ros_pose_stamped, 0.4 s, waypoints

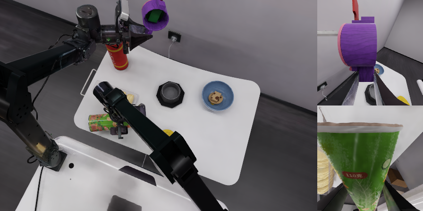R 214 148 63, -7 11 -99, -90 -43 1, 68. L 473 113 307, 45 -89 -9, -85 -46 26, 31. Camera 75 -68 912, 28 10 -95, 34 -94 0
right_pose: {position: {x: 0.2143, y: 0.1484, z: 0.0630}, orientation: {x: -0.844, y: 0.531, z: 0.058, w: 0.031}}
right_gripper: {position: 0.0684}
left_pose: {position: {x: 0.4733, y: 0.1132, z: 0.3069}, orientation: {x: 0.676, y: -0.301, z: 0.522, w: 0.424}}
left_gripper: {position: 0.0310}

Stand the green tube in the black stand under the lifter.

right_pose: {position: {x: 0.2754, y: 0.1037, z: 0.1300}, orientation: {x: -0.893, y: 0.429, z: -0.133, w: 0.000}}
right_gripper: {position: 0.0278}
left_pose: {position: {x: 0.4733, y: 0.1132, z: 0.3068}, orientation: {x: 0.675, y: -0.301, z: 0.523, w: 0.423}}
left_gripper: {position: 0.0000}
